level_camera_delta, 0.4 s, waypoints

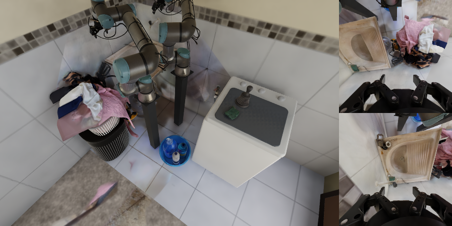R -110 574 1571, -36 87 34, -67 1 -74, 88. L -499 572 1153, -32 88 35, -70 2 -72, 87. Camera 1001, 0 79 61, 100 0 0

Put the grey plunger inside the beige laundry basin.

L477508475494489496500
